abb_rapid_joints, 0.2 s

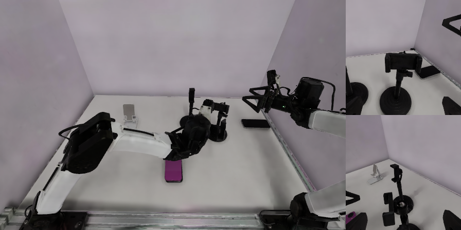R joints -6 80 49 19 -58 -5, 390 -299 284, 61 79 -11, 78 -61 -10, 88. L joints -68 130 94 27 -37 -15, 325 -150 209, 85 -52 -12, -50 -85 16, 93. Camera -175 8 661, 75 0 -66, 1 -100 1
T_ROB_R: MoveAbsJ [-6.4,80.2,49.2,19.5,-58.1,-4.5], vmax, fine, tool0;
T_ROB_R: g_MoveTo 87.9;
T_ROB_L: MoveAbsJ [-68.3,129.8,94.3,26.7,-37.3,-15.0], vmax, fine, tool0;
T_ROB_L: g_MoveTo 93.5;

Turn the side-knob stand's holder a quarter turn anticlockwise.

T_ROB_R: MoveAbsJ [-8.2,82.2,49.1,29.4,-63.0,-2.7], vmax, fine, tool0;
T_ROB_R: g_MoveTo 87.5;
T_ROB_L: MoveAbsJ [-68.9,132.4,98.1,23.5,-40.3,-13.3], vmax, fine, tool0;
T_ROB_L: g_MoveTo 94.4;
